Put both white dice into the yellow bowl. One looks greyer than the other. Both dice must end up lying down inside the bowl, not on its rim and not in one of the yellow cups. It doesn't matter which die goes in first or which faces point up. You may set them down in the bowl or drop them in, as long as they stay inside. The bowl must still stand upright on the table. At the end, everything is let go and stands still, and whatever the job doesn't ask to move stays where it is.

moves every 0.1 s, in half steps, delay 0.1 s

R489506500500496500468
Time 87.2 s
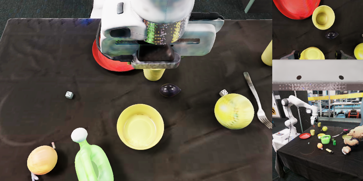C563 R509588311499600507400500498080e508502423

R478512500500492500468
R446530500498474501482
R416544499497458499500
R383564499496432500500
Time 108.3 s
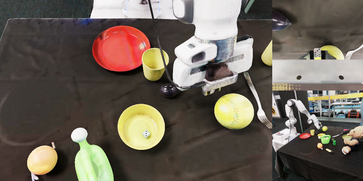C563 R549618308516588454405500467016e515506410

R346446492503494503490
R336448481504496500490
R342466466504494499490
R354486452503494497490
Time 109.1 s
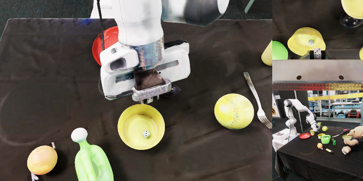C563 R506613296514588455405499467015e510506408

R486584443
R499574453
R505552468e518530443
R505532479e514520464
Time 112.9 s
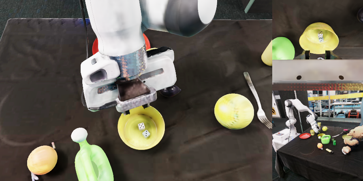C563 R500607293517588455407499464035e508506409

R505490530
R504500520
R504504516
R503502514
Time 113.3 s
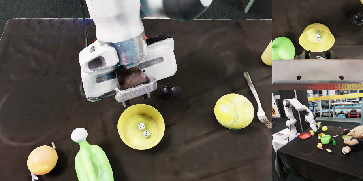C563 R501605295517588455407500464035e507504414

R503500514
R503500512
R503500512
R503500512
R503500512
R503500512
R503498512
R502496510
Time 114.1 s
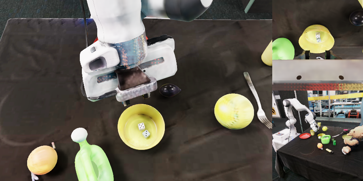C563 R501606296517588456406500465035e507504414

R501494508
R502494506
R501494504
R501496502
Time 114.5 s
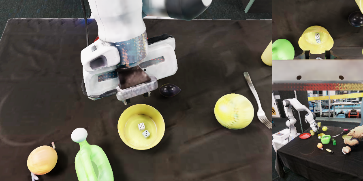C563 R501606297516589457406500465035e507504414

hold
hold
hold
hold
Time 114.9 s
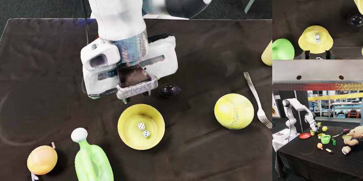C563 R501606297516588456406500465035e507504415

hold
hold
hold
hold
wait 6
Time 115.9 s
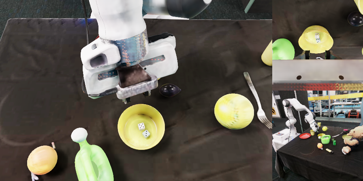C563 R501605297516588456406500465035e507504415

done
